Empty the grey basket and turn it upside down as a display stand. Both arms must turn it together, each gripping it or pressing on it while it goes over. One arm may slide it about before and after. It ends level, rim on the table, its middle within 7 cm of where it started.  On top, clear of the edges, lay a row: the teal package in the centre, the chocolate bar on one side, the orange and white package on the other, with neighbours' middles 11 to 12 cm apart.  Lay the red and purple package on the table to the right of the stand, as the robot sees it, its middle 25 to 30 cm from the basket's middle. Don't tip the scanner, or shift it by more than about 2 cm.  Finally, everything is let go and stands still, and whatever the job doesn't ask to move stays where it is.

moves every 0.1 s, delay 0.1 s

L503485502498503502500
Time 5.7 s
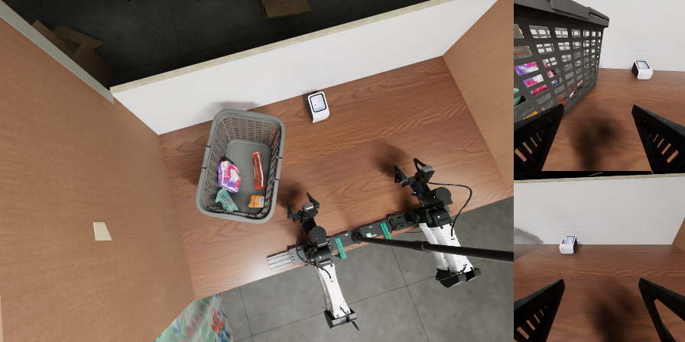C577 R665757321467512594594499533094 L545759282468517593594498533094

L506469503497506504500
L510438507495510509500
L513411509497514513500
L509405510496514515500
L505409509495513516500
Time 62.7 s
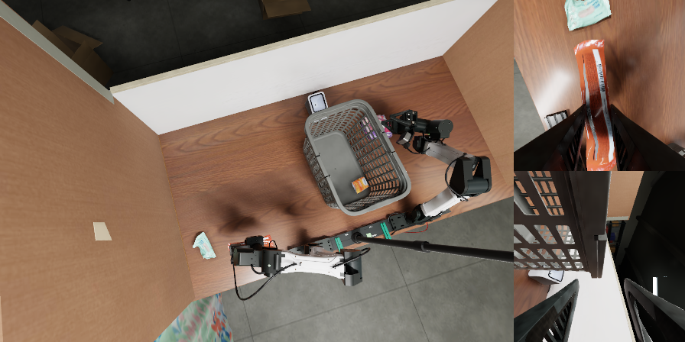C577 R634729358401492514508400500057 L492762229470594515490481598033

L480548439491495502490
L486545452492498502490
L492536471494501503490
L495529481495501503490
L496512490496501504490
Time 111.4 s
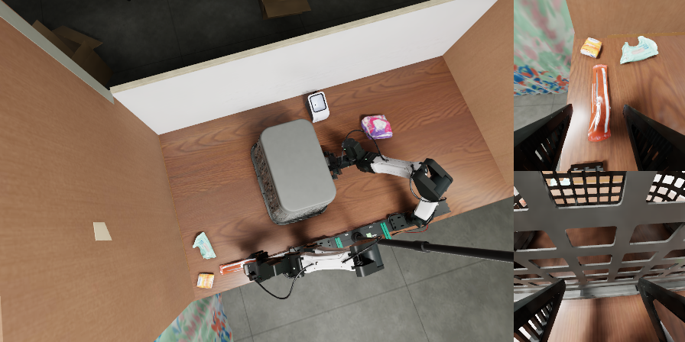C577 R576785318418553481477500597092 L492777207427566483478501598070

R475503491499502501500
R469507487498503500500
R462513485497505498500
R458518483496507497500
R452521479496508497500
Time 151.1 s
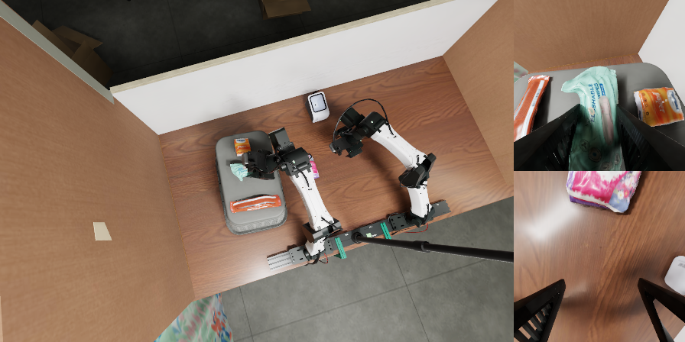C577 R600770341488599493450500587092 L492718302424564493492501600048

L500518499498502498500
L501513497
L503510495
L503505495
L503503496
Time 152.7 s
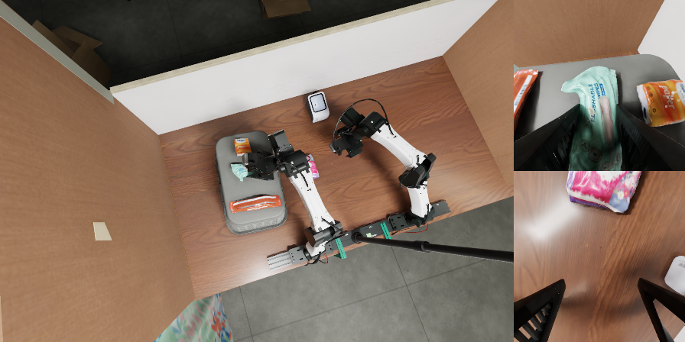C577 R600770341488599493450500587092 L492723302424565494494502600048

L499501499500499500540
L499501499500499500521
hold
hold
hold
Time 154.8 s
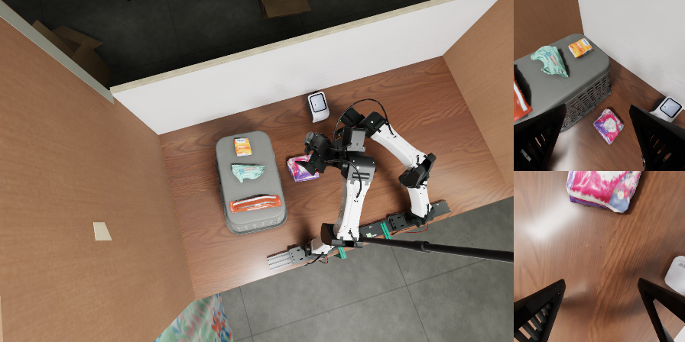C577 R600770341488599493450500587092 L542705316434566537549500587087

L507500502499504499500
L506499501500503499500
L506499502500503499500
L506499502
L506499501
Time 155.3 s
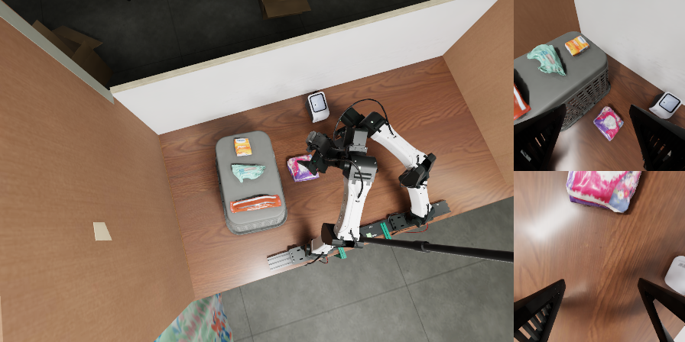C577 R600770341488599493450500587092 L543705316436567538551501586087

L504499501
L502498500
hold
hold
hold
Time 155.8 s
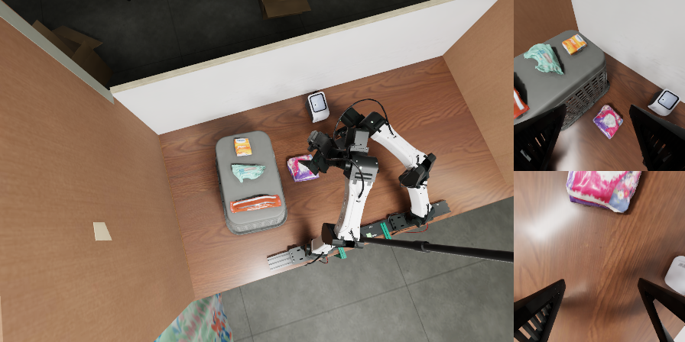C577 R600770341488599493450500587092 L544706316437568538553501585087

hold
hold
hold
hold
hold
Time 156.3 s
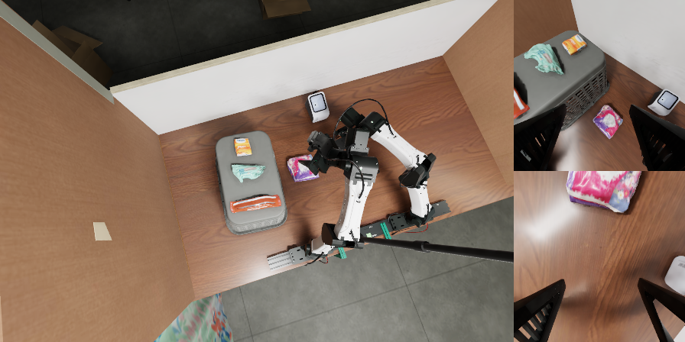C577 R600770341488599493450500587092 L544705316437567539553501585087

hold
hold
hold
hold
hold
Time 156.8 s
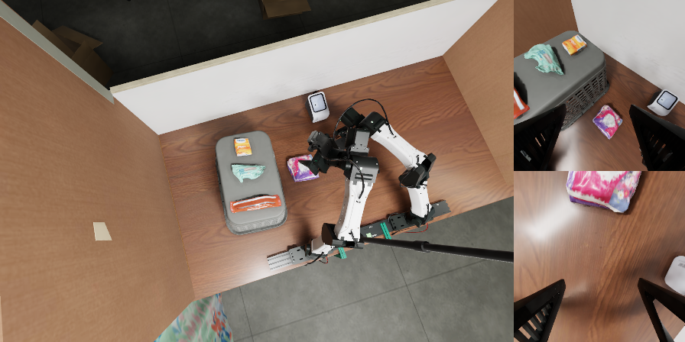C577 R600770341488599493450500587092 L545705316437567539553501585087

done
